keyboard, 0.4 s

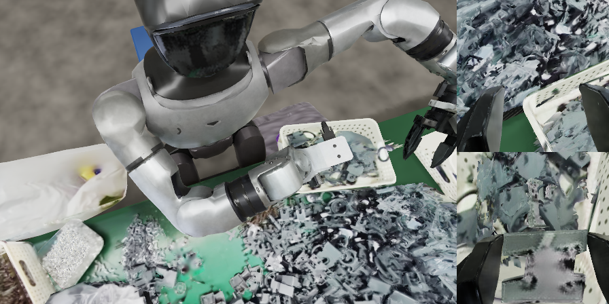R 192 555 127, 55 81 20, 31 2 -95, 54. L 382 492 124, -27 58 -77, -95 -2 32, 49. Camera 668, 0 96 27, 100 0 0

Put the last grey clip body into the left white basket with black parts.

R> d29 f23 w18 q1 x41
